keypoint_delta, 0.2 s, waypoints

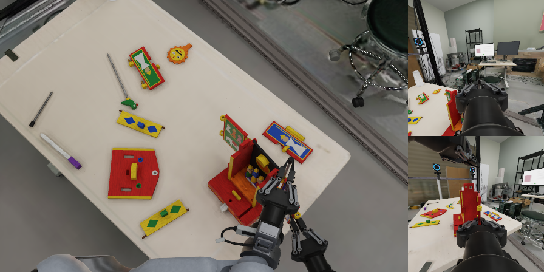R 218 1228 355, -32 21 93, 95 0 32, 8. L 190 1046 418, 35 19 92, 93 0 -36, 10. Camera 1335, 0 91 42, 100 0 0

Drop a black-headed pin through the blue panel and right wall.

R500500500508500503493500497 L499510500492501503512501496
